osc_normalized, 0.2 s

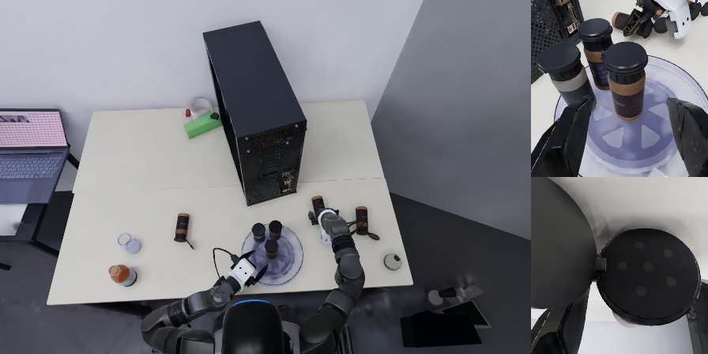R 419 -239 20, 58 4 -82, -8 100 0, 62. L 239 -10 117, 65 -67 -36, -74 -67 -8, 55. Camera -9 -25 1117, 47 -2 -88, -6 -100 -1

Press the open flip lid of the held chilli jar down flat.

[0.000, 0.000, 0.000, 0.001, -0.001, 0.007, -0.47, -0.001, 0.001, -0.002, -0.001, -0.001, -0.001, -0.32]
